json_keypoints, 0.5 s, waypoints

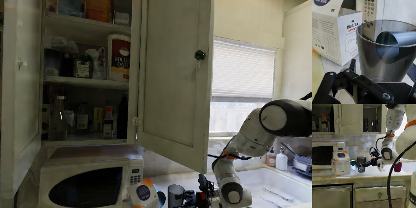R 648 16 253, 67 69 -26, 71 -70 -2, 88. Camera 90 512 746, 84 -55 -1, -55 -84 4
{"arm": {"points": [567.0, -66.6, 283.8, 609.2, 54.3, 253.6, 686.4, -21.5, 251.6]}}

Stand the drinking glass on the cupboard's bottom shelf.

{"arm": {"points": [569.1, -64.2, 281.6, 613.4, 55.0, 247.8, 689.0, -22.1, 247.6]}}
